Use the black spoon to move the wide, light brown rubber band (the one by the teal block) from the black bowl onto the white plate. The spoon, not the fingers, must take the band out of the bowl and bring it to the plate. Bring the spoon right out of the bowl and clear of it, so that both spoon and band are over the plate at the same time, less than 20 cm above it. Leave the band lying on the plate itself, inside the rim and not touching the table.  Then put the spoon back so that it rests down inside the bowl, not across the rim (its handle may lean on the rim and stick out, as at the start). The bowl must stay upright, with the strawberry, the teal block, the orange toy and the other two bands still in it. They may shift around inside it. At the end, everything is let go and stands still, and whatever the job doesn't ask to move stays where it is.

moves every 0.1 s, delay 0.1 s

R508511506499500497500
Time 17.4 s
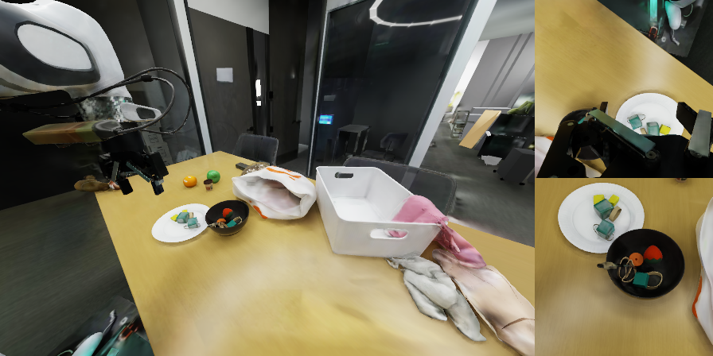C528 R423558333504600492401505512083e406488220

R516522513497500493500
R517522514497500493500
R521528518497500491500
R525530521496501490500
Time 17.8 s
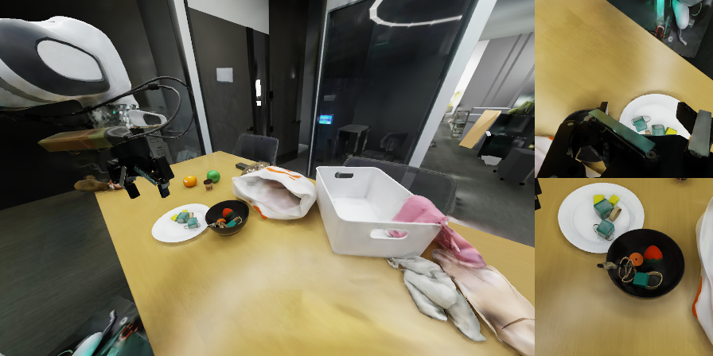C528 R426563335508599490401509511083e406487223

R529533524496501488500
R522526519497501490500
R523527520497501490500
R524528522497501489500
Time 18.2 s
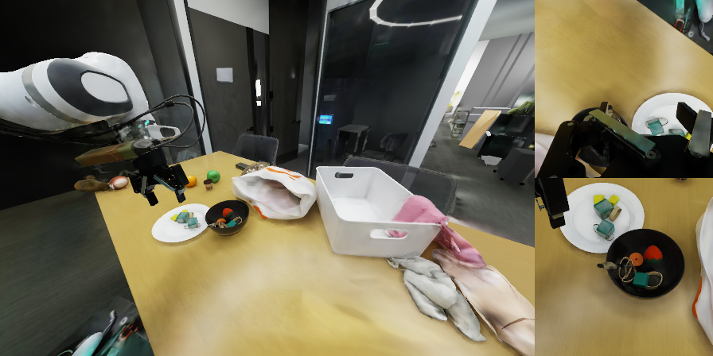C528 R432572340516598486402518510083e407484232

R527529523497501488500
R522525520498501491500
R519523519498501492500
R518518518498500492500
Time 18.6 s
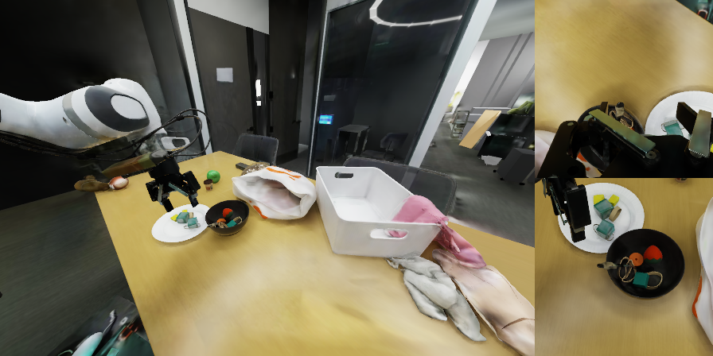C528 R438580344525595482404527509083e408481242

R517514517499500492500
R514511517499501493500
R512509516500501495500
R511507516500501495500
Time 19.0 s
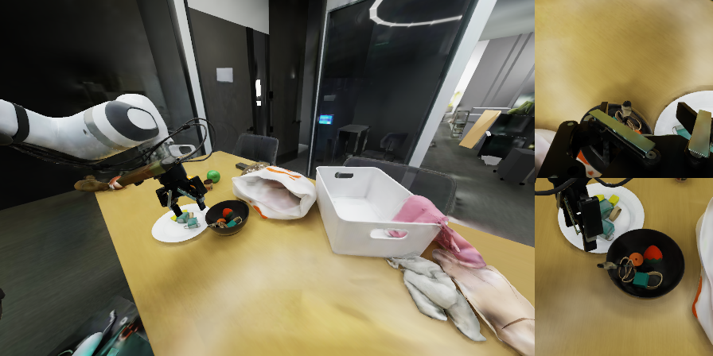C528 R442586346531593480406533508083e409481248

R511505515500501496500
R510504514500501496500
R510504514500501496500
R509504514500501496500
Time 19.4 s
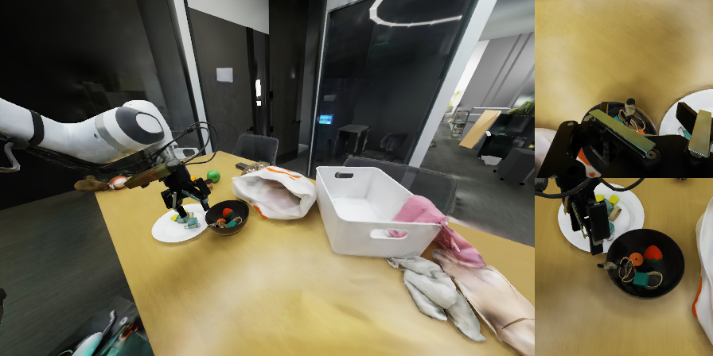C528 R444588348533592479407535508083e410480252

R508503512501501496500
R506501511501501497500
R505499510
R504497509
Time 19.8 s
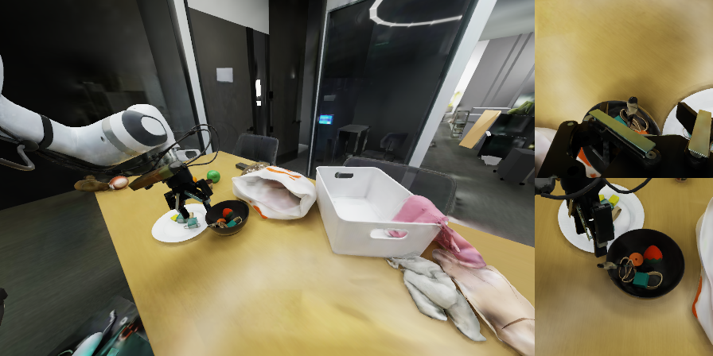C528 R445590349534591478407537507083e411480255

R504497509
R504497508
R504498507
R503499505
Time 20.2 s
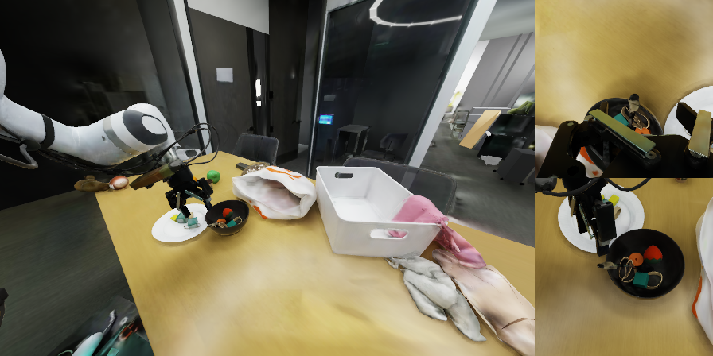C528 R445589350535591479408538508083e411480255

R501500503
hold
hold
hold
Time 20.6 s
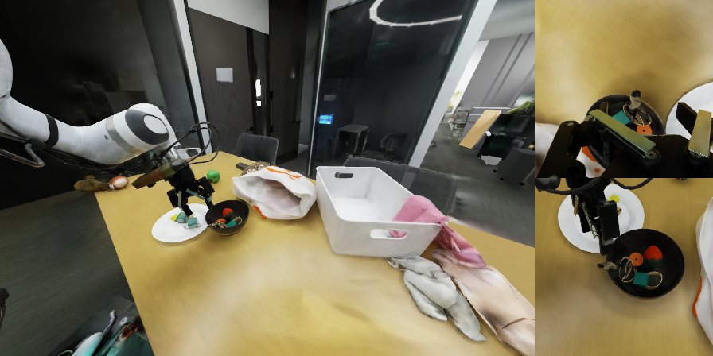C528 R446589352536591479408538509083e411480256

hold
hold
R505510498495501500460
R508519497490503501460
R510524496487504501460
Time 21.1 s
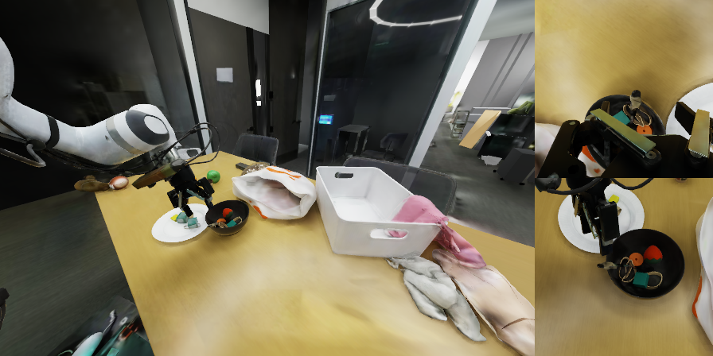C528 R446590352536591478408539508076e412480258

R510525496487504501468
R508521498489504501477
R506515498491503501485
R505510497492503500494
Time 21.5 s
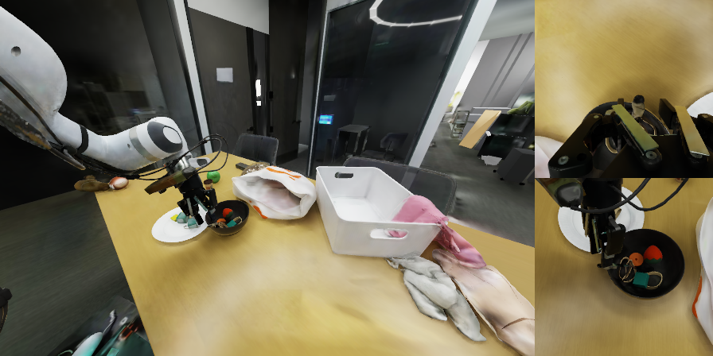C528 R449598351534589469408538507043e416481267

R503504496494502500500
R503503495495502500500
R503503495496501500500
R504504494497501499500
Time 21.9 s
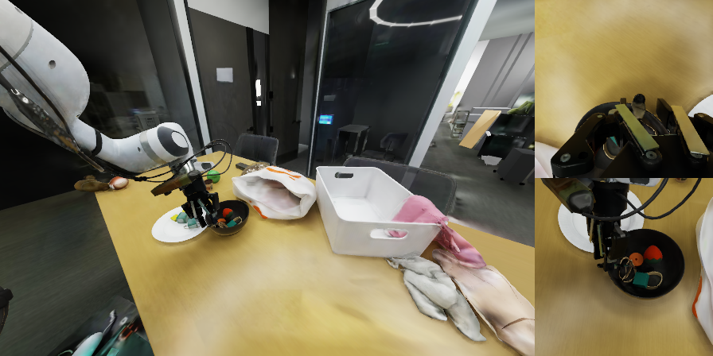C528 R450601352533588466408538507040e418482271

R505505494497501499500
R503503495
R502501496
R502500496
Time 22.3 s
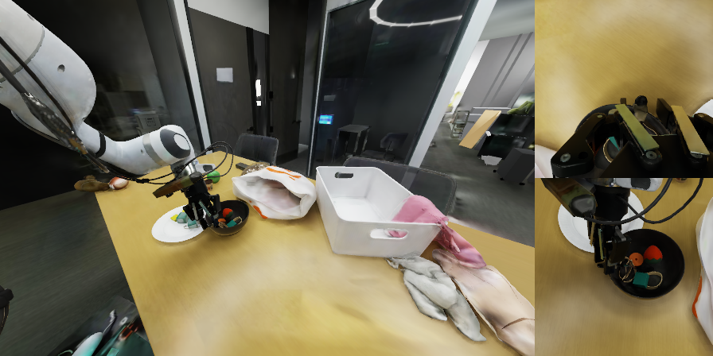C528 R451603351533587464408538507040e418482273

R501499497
R501498497
R501498497
R501498497
R501498497
R501498497
R501499498
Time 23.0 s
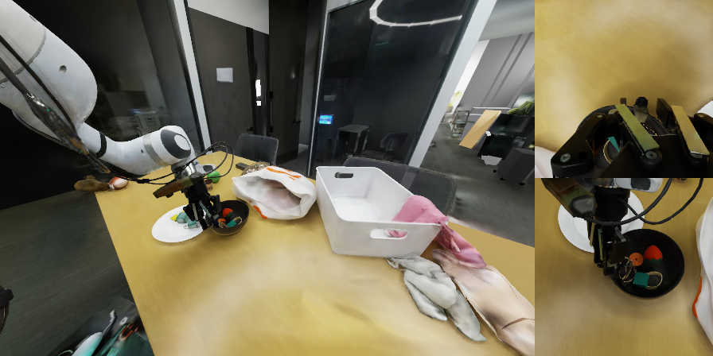C528 R451603351534587464408538507040e419482273

hold
hold
hold
R499500500500500500460
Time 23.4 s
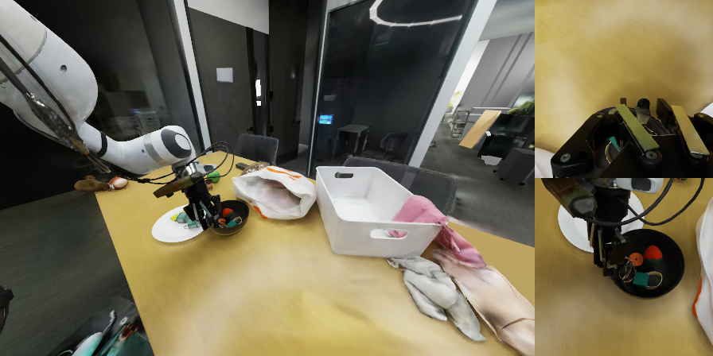C528 R452603350533587463408539507040e419482273

R499500500500500500460
R499500500500500500463
R499500500500500500472
R499500500500500500480
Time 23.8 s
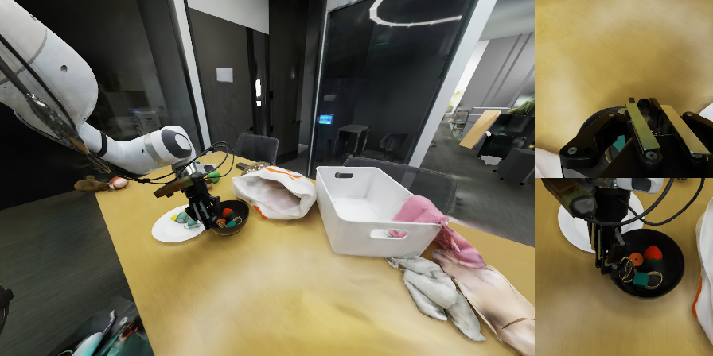C528 R452603350533587463408539507019e419482273

R499500500500500500486
R499500500500500500486
R499500500500500500486
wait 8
R498495496
R497489492
R493481494499507503490
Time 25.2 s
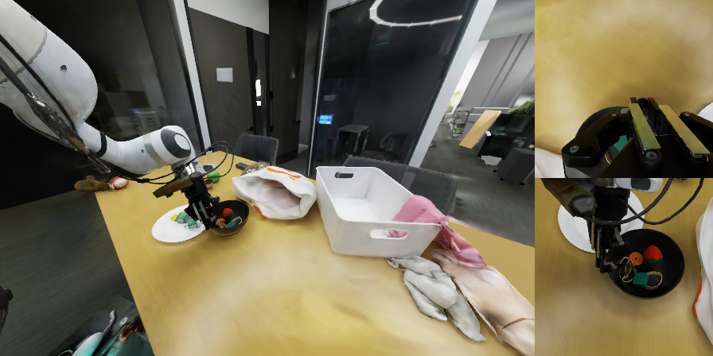C528 R451603350534586463408539507015e419482273

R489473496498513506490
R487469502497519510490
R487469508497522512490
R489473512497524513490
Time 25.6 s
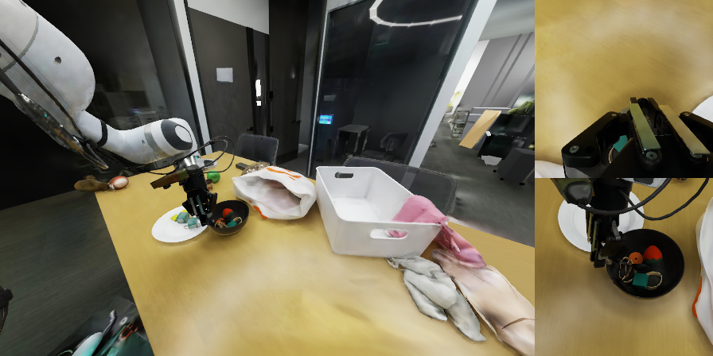C528 R449596348525586456408535517015e419482273

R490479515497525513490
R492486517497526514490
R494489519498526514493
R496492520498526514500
